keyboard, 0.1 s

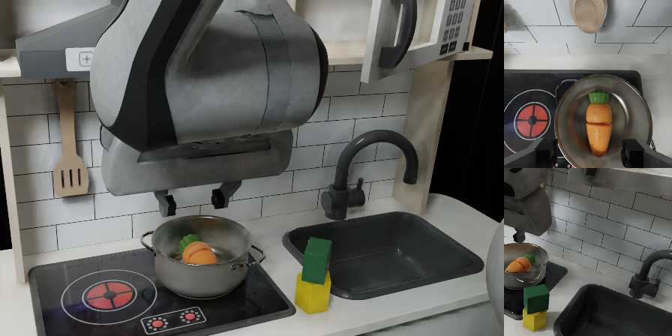R -48 284 579, -10 97 24, 91 -1 40, 47. Camera 460, 2 38 92, 100 -6 0

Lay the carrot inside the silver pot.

-
